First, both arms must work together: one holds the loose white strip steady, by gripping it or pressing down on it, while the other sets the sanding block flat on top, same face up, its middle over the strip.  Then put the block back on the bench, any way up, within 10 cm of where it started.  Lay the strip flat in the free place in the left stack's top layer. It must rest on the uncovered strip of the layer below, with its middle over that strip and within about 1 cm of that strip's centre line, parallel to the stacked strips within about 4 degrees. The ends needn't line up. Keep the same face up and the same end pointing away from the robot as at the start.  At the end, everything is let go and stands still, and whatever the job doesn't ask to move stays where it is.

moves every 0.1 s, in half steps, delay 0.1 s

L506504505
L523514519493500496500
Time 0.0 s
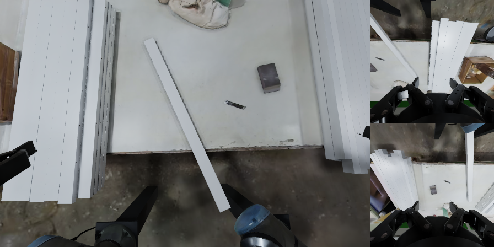C582 R595587258500587549400502496087 L414591250497589546400499495088

L548532542487498491500
L577552561478498485500
L602572576474496484500
L622590583467494483500
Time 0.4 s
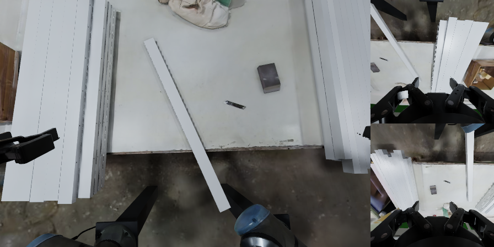C582 R595587258500587549400502496087 L426599260504593536400506494088

L637610584461492483500
L650628580457488482500
L660646569454486485500
L663658556451484488500
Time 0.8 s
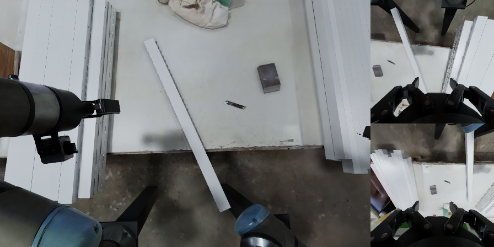C582 R595587258500587549400502496087 L453622274513599511402514484088

L661668541450484492500
L652670524450484495500
L640668508455482499500
L624660496459484500500
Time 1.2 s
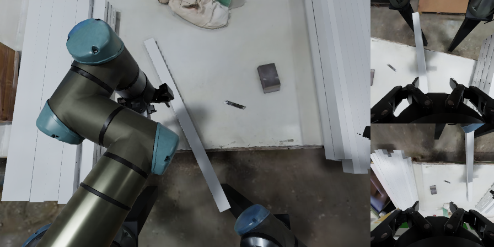C582 R595587258500587549400502496087 L481653280517597481405511470088

L606644486465484503500
L584622483469488504500
L562592484476490505500
L538558489486494503500
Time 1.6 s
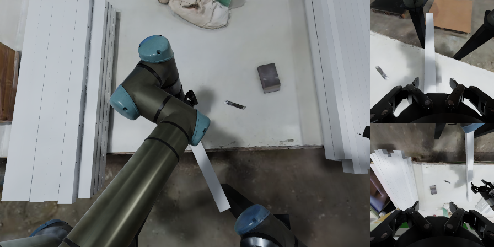C582 R595587258500587549400502496087 L498676277517591463408501460088

L517524494494496500500
L506506500
hold
hold
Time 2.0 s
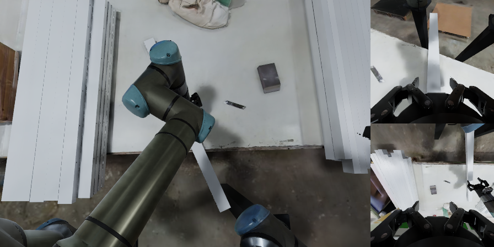C582 R595587258500587549400502496087 L500679276518591461409500459088

hold
R504504507
R515512525
R527528553499496501500
R537548581497494500500
R545570605496492502500
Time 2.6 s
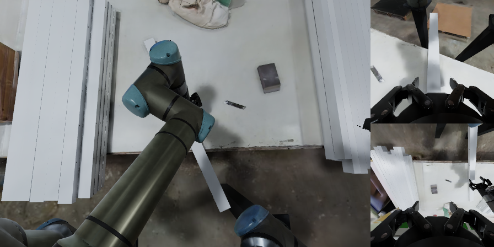C582 R599591266498588548400501494087 L500679276518591461409500459088

R544592623497494500500
R539614634496492502500
R526636642496492502500
R512658642496490502500
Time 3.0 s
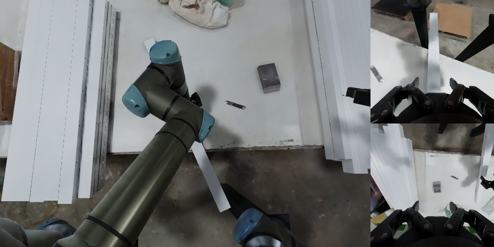C582 R606611290496589546401501490087 L500679276518591461409500459088

R496676636496490502500
R479686622496490499500
R466690607494492500500
R454688588496492499500
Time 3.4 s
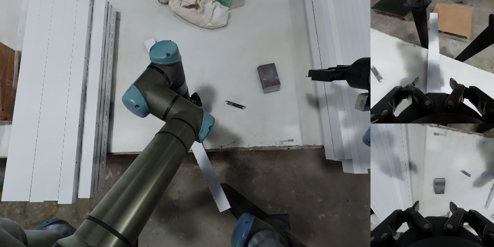C582 R604643314493590544401501484087 L500679276518591461409500459088

R449678567497492500500
R448660547497492500500
R453634533497494500500
R463602520
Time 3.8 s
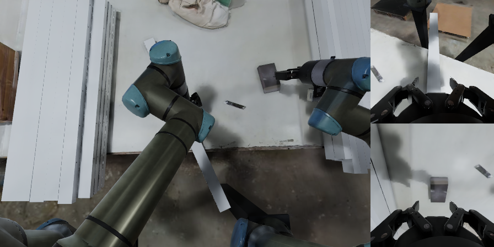C582 R595673324491590542402500479087 L500679276518591461409500459088

R475564509
R489528503
R497508500
hold
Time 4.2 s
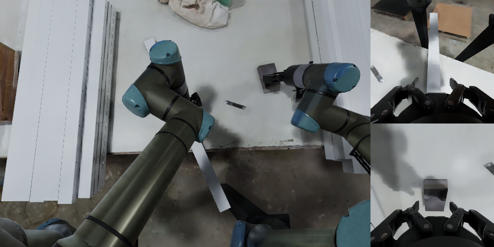C582 R592681325491591541402500478087 L500679276518591461409500459088

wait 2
R500508500 L500506500500502500490
R499514501 L500514500500502500490
R499518501 L500518500500500500490
R497516500 L500516500
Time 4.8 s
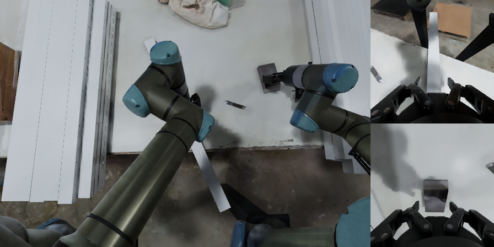C582 R592683326491591542402500478087 L500681277518591461409500459078

R497514500 L499514499
R497514500 L500514500
R499512501 L499512499
R499512501 L500512500
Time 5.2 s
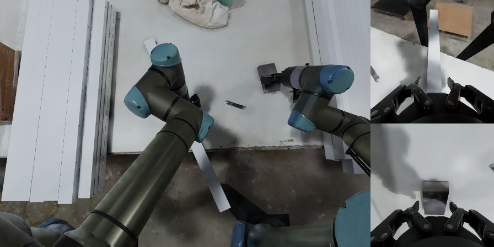C582 R591685326491591542402500478087 L500683277518591462409500459077

R499510501 L499510499
R499508501 L500510500
R499508501 L499508499
R499508501 L499508499
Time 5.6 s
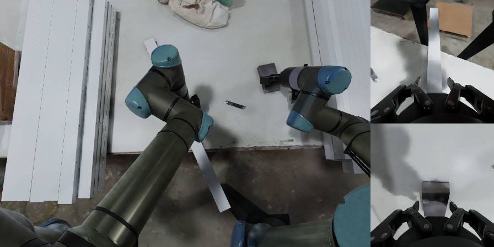C582 R591687326491591541402500478087 L500685277518591462409500459077

R500508500 L499506499
R500506500 L500506500
R499506499 L500506500
R499506499 L500506500
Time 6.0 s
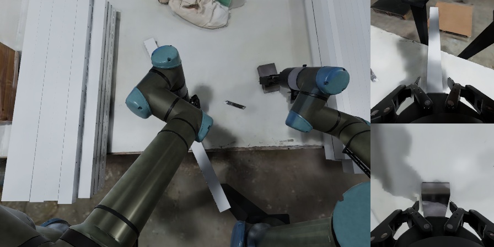C582 R591688326491591542402500478087 L500686277518591461409500459077

R499506501 L500506500
R499506501 L499506499
R499506501500502500500 L499508499
R499504501 L499506499
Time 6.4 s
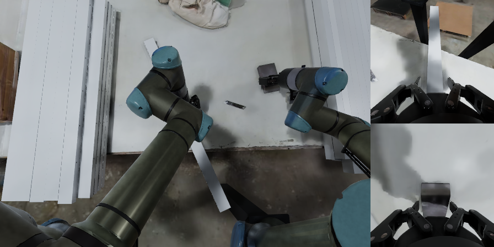C582 R591689326491591542402500479087 L500687277518591462409500459077

R500506500 L499506499
R500506500 L499506499
R500506500 L499506499
hold
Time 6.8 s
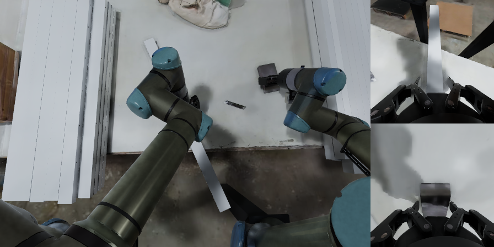C582 R591690326491591542402500479087 L500688277518591462409500459077

hold
hold
hold
R500500500500500500460 L500500500500502500460
R500500500500500500460 L500500500500502500460
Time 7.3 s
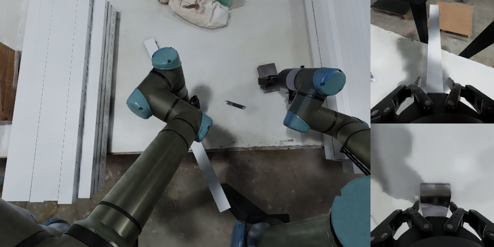C582 R591690326491591542402500479085 L500688277518591461409500459077

R500500500500500500460 L500500500500502500460
R500500500500500500460 L500498500500500500460
R500500500500500500460 L500496500500500500460
R500500500499500501460 L500494503500500500460
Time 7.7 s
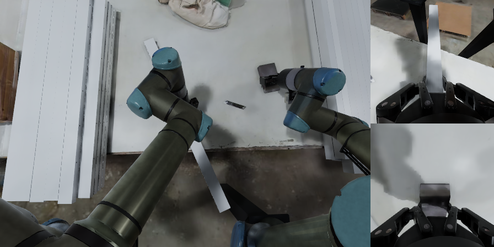C582 R591690326491591542402500479067 L500688277517590461408500460047

R500496500499500501460 L500494503500500500460
R500492500 L501494501
R500488500
R501488501
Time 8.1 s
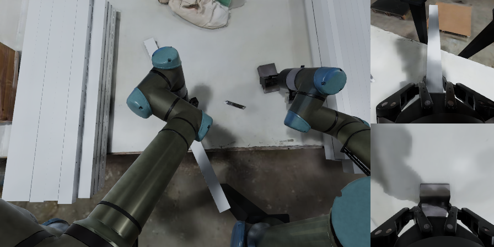C582 R591689326491591541402499479067 L500688277517590461408500460047

R501488501
R500490503
R500488503
R500490503
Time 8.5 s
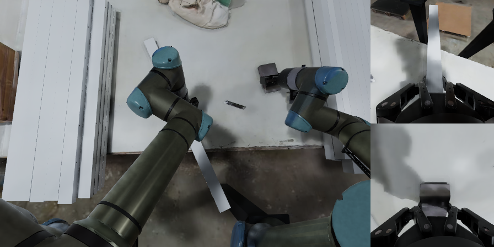C582 R591688326491591541402499479067 L500688277517590461408500460047

R501488501
R500490503
R502488504
R502490504
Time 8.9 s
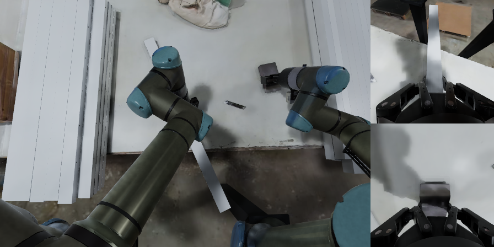C582 R591687326491591541402499479067 L500687277517590461408500460047

R501488501
R501490501
R501490501
R501492501
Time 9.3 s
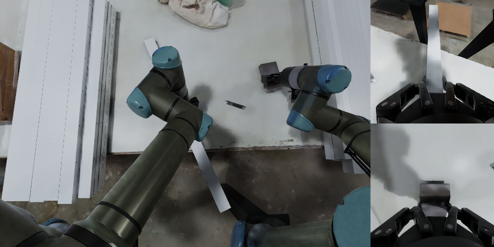C582 R591686326491591541402499479067 L500687277517590461408500460047

R501492501
R500494503
R500496503
R500496503
R501496501
R501496501
R501496501
R500496503
R500496503
R501496501
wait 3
R481494491
R431486457501496499490
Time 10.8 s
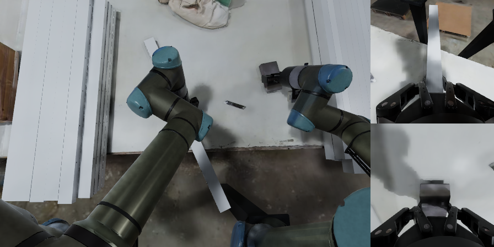C582 R590685326491591541402500479067 L500687277517590461408500460047

R367478409501492499490
R321472361500490500490
R308472324500488500490
R320478303500488500490
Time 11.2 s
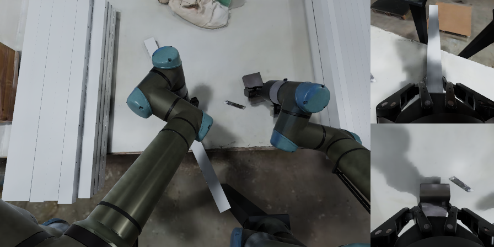C582 R562681303489591540403500474067 L500687277517590461408500460047

R350486303500488500490
R389494331500490500490
R434498389500494500490
R473500450
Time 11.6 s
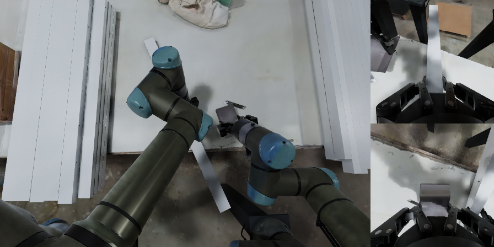C582 R539679272486591540406500467067 L500687277517590461408500460047

R494500489
hold
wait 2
R481500491
R437502471500494500490
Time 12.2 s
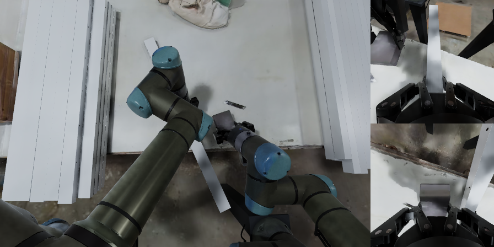C582 R538679270486591540405500467067 L500687277517590461408500460047

R386502443500490500490
R358502420500486500490
R367500417500490500490
R409500437500492500490
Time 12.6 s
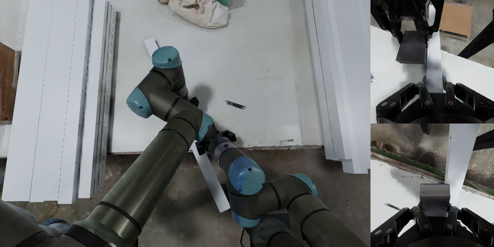C582 R516679257483591539408500461067 L500687277517590461408500460047

R456500470
R490500493
hold
hold
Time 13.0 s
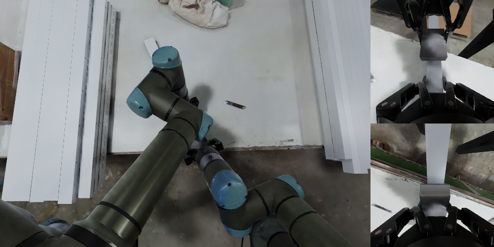C582 R510679254483591538409500459067 L500687277517590461408500460047

hold
R500504500 L500502500
R500506500
R500510500
R500510500
R500510500 L500504500
R500508500
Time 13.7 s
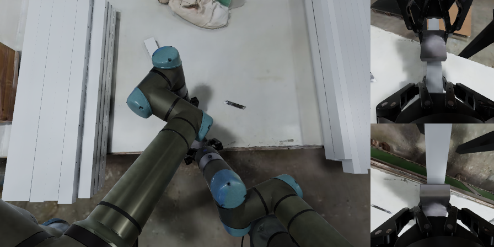C582 R510681254483591538409500459067 L500687277517590461408500460047

R501506499 L499504499
R501506499 L499504499
R501506499 L499504499
R500508500
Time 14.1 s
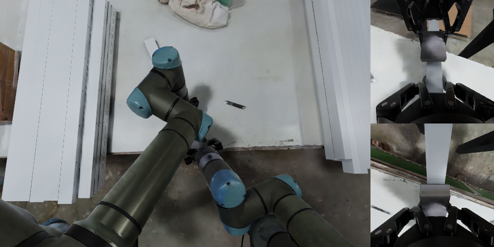C582 R510682254483591538409500459067 L500688277517590461408500460047

R500508500
R500506500
R501506499
R501506499 L500502500
